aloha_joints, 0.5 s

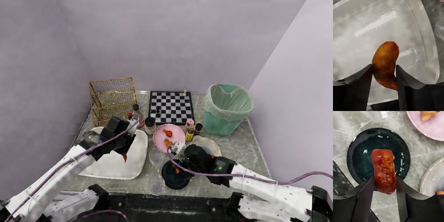R joints 57 65 42 -28 1 0, 154 -66 107, 35 52 -77, 84 -55 2, 35. L joints -29 61 57 -55 -10 2, 221 219 168, 54 -10 -84, -42 -89 -16, 37. Camera -75 20 809, 63 1 -77, 4 -100 3
[-0.499, 1.060, 0.995, -0.958, -0.173, 0.030, 0.43, 0.997, 1.135, 0.738, -0.492, 0.010, 0.007, 0.42]

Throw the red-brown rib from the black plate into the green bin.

[-0.569, 1.108, 1.021, -0.943, -0.197, -0.009, 0.38, 0.746, 1.122, 0.995, -0.772, -0.026, -0.111, 0.36]
